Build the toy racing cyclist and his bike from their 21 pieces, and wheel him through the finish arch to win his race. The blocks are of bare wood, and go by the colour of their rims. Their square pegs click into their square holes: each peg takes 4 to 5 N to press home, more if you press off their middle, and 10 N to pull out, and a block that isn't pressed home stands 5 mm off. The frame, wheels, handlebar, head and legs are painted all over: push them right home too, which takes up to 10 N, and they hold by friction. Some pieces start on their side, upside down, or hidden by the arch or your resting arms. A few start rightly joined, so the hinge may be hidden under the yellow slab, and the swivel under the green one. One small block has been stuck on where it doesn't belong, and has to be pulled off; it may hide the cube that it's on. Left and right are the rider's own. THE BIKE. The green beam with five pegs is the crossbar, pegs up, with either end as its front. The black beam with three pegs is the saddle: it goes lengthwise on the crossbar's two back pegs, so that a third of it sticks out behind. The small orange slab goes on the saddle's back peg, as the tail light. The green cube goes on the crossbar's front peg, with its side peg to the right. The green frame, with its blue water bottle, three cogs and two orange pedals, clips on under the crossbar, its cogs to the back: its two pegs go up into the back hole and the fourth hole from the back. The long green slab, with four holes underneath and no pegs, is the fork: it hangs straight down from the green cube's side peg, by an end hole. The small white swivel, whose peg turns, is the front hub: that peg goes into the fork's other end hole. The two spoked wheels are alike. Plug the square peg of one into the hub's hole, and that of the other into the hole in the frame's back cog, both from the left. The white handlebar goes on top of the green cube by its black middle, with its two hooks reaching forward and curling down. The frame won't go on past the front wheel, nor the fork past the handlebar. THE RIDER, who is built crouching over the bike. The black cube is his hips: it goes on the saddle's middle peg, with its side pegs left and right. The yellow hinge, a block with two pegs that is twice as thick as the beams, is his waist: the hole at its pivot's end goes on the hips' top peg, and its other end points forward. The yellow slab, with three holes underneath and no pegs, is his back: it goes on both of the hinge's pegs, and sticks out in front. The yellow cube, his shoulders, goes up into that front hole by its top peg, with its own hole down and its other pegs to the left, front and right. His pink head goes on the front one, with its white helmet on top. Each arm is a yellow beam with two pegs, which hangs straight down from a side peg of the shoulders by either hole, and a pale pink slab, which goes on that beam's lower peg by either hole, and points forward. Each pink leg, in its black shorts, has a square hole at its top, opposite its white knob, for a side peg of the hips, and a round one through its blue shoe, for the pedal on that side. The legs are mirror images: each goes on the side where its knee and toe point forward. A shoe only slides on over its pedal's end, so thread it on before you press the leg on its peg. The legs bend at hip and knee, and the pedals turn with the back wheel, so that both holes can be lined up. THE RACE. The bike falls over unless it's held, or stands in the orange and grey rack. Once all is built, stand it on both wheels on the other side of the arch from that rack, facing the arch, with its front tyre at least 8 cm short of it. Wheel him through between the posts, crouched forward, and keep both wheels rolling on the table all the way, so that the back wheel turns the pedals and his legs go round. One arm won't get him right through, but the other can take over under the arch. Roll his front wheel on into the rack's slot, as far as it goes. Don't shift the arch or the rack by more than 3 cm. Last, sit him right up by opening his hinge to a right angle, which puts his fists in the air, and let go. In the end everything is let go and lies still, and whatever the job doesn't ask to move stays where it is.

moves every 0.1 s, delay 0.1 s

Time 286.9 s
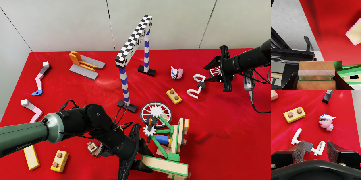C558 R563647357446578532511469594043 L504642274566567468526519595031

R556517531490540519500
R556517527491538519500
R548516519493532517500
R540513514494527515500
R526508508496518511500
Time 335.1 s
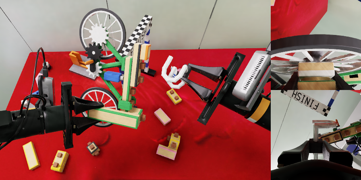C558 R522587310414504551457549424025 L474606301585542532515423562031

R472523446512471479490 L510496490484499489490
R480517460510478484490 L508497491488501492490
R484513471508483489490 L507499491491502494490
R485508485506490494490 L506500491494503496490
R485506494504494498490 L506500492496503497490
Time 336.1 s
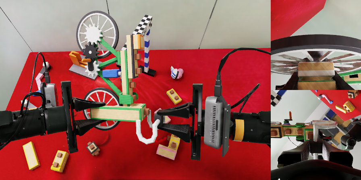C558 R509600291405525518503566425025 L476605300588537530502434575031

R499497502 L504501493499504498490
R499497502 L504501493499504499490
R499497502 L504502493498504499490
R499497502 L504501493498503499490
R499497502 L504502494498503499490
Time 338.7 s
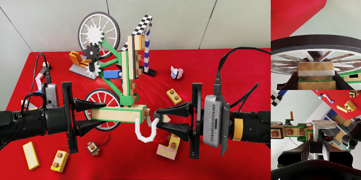C558 R509600291405524519502566425025 L476605299588537529503434575031

L502501496
L502501497
L502501497
L502501497
L502501497
L502501497
L501501497
L501500498
L501500498
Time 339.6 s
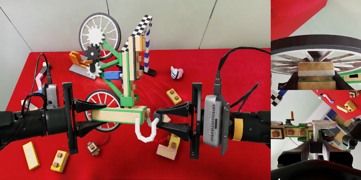C558 R509600291405524519502566425025 L477605299589536528503434575031

L501500498
L502500498
L502500498
R499501504499498499490 L500500500
R498501507498496498490 L500500501500500500490
R497502505498496498490
R497504501498497499490
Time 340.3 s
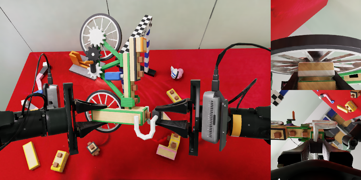C558 R508599293405525518504567426025 L477605298589536527504435575031

R496504499
R495503499
R496502499
R497502501
R497503501
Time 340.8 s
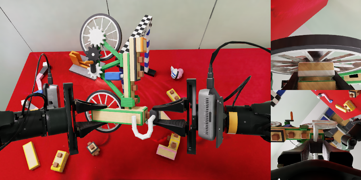C558 R507600293405526515505566425026 L477605298589536527504435576031

R497503501
R498502501
R498502500
R498502499
R499502499
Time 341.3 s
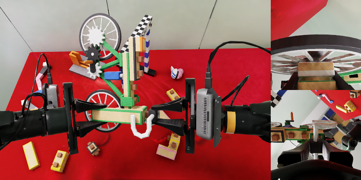C558 R506600294405526516505566425026 L477605299589537528503435576031

R499502499
R499502499
R499502499
R499502499
R499502499
R499501499
R499501498
R499501498
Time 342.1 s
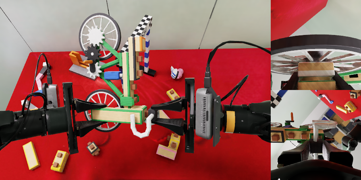C558 R506600294405526516505566425026 L476605299589537528503434575031

R499501498
R499501498
R499501498
R499501498
R499501498
R500500500499498500490 L501500498
R500499502499497500490 L501501497
R500501502 L502499497
R501504501500499499490 L502497496500502499490
R503506503 L503497493499503498490
R504508505500502498490 L504496491500504498490
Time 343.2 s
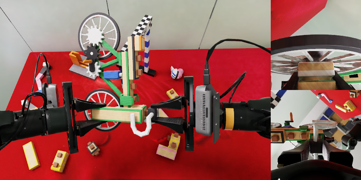C558 R506600295404525514506565424026 L476606299588537529503434575031

R503509501499501497490 L503494495499502497490
R502511498498500497490 L502491500499500497490
R504511504499502496490 L504492494500503497490
R505510510500505496490 L505496489500505498490
R504512504499503496490 L503493495500502498490
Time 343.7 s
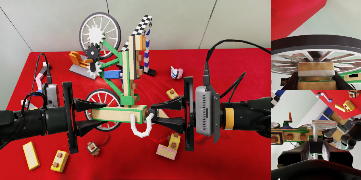C558 R506601295404525513507565424026 L477605299589536528502435576031

R503513498499500496490 L501490501500499497490
R501506498500499498490 L502497498499501498490
R499500500502500500490 L502503494499503500490
R500501500500500500490 L502502495500502501490
R500502501498501500490 L501500496501502501490
R501501502 L499503500501500501490
R502500502500501500490 L497505503501498502490
R502500502 L497505502
R502500502 L497505502
R502500502 L497505502
R502500502 L497505502
R502500502 L497505502
R501500501 L497505502
R501499501 L497504502
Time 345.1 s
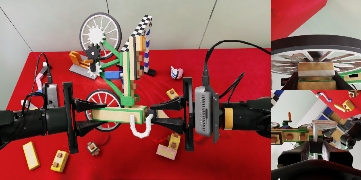C558 R506601295404526513507565424026 L477605299589536528503434575031

L497504501
R501499501 L497503502
L498503502
R501499501 L498503502
R502499501 L498503502
R502499501 L498503502
R501498501 L498503502
R501498500 L498503501
R501498500 L498503501
R502498501 L498502501
R502498501 L498502501
R501498501 L498502501
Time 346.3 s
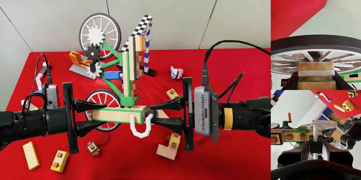C558 R506601295404526512508565424026 L477605299589536529503434575031

R501498500 L498502501
R501498500 L498502501
R502498501 L498502501
R502498501 L498502501
R501498501 L498502501
R501498500 L499502501
R498501500501500499490 L506495491499505498490
R495504500 L513488482498509495490
R493505501500500498490 L515485477498512493490
R491506500 L518481471497514491490
R494505502 L519479470497515491490
R495505501500500498490 L521477466497516490490
R496505500 L521478467497516490490
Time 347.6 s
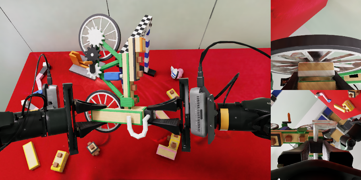C558 R504602295404526512508565424026 L477606299589536528503434575031

R497506501500500498490 L520479468497516491490
R497503501 L520478468496516490490
R496501500500500499490 L521476467495515489490
R496501498500499499490 L521476465496517489490
R495502496500498499490 L522477464497518490490
R495504496 L521478464499518491490
R496506497 L521479464500519492490
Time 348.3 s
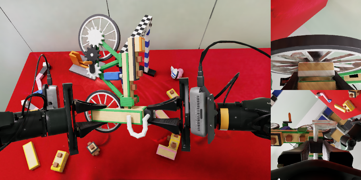C558 R504602295404526513508565424026 L476606299589536529502435576031

R498502499501499499490 L515485477500512494490
R500500501501501499490 L508492489500506497490
R501500502 L506493492500505498490
R501501502 L505495495500504498490
R501501503 L505495495500503498490
R501501503 L504495495501503498490
R501501502 L504495495500503498490
R501501502 L505495495500504498490
R501501502 L505495494500504498490
R501501502 L505495494500504498490
R501501502 L505495495500504498490
R501501502 L505495495500504498490
R501501502 L505495494500503498490
R501501502 L505495494500503498490
R501501502 L505495494500504498490
R501501502 L505495494500504498490
R501501502 L505495494500504498490
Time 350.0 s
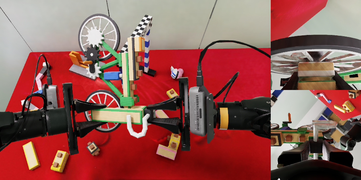C558 R504602295404527513508565424026 L476606299589537529502435576031

R500500500 L503495497500502498490
R500499499500500501490 L501496501499500498490
L501496500
L502496500
L502496499
L502496499
L502496499
L502496499
L502496499
L502496499
L502497499
L502497499
L502497499
L502497499
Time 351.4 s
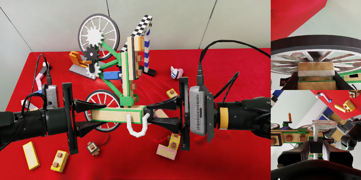C558 R504602295404526513507565424026 L476605299589536529502435576031

L502497499
L502497499
R500500499500499500519 L502497500
R500500499500500500519 L501498500
R499500499500499500514 L501498500
L501498501
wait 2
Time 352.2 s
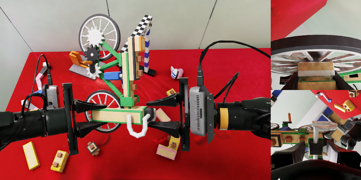C558 R504602295404526513507565424043 L477605298589536528502435576031

R503499500
R505498500
R514496499501501499500
R521494498
R524493502502503499500 L499499501502500502490
R523494506503505500500 L498501501504501503490
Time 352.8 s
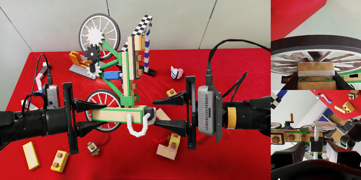C558 R508601295404526514507566425043 L477605299589535528502435576031

R519495518506510499500 L494502503508503507490
R517495528508514498500 L491504504513504511490
R515495533510516497500 L488505505517506514490
R516494536510517497500 L487506505518507516490
R513494528508514498500 L485505506519508517490
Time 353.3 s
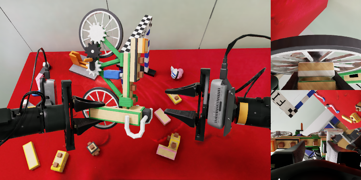C558 R515600303408526528499571430043 L475605300587541529512427567031

R510493520506510499500 L484505506519508517490
R506493512504506500500 L483505506518508518490
R504494507502504500500 L483505507518508518490
R504494505502503500500 L482504507518508518490
R504495505502503500500 L481504508518507518490
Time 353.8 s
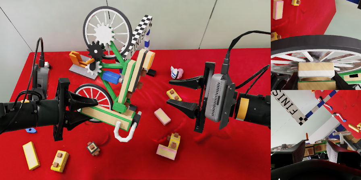C558 R517600308411526537494575434043 L469606303580552530536419546031

R503494504502503500500 L479503508517507518490
R503494504502502500500 L478502509517507518490
R503495504 L477501509516507519490
R502495504 L477501509516507519490
R502495503 L476500509516507520490
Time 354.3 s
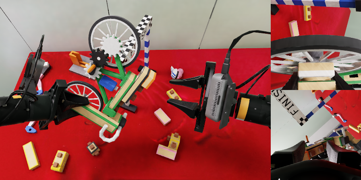C558 R517599309411526538494575434043 L462606306570564533560423523031

R502495503 L475500509516506520490
R502495503 L474499509515506520490
R502495503 L473499510514506520490
R502495503 L474500509513507520490
R502495503 L476501508512508520490
